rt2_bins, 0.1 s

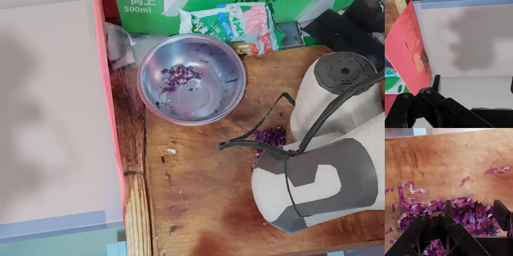R 433 -189 45, 0 1 -100, 4 100 1, 57. L 349 294 403, 46 -2 -89, 2 100 -2, 87. Camera 71 18 969, 47 -5 -88, -10 -99 0

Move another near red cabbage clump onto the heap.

0 127 127 126 128 127 125 93 128 128 128 128 128 128 1
